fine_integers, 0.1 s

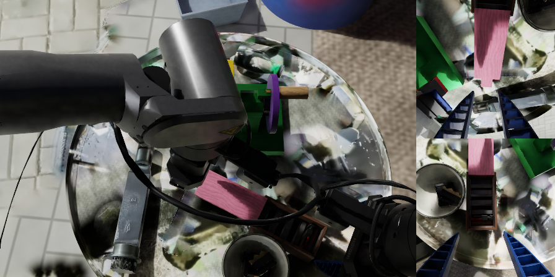R 277 -153 79, 17 37 -91, 90 -43 0, 72. L 382 60 98, 1 4 -100, -94 35 0, 37. Camera 126 34 797, 41 1 -91, 3 -100 0
27717,-15311,7898,-24253,-15345,-5175,7170,38223,5976,9833,-17757,25521,406,3664

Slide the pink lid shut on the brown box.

27722,-15323,7894,-24262,-15329,-5173,7190,38032,6193,9242,-17421,25771,566,3688
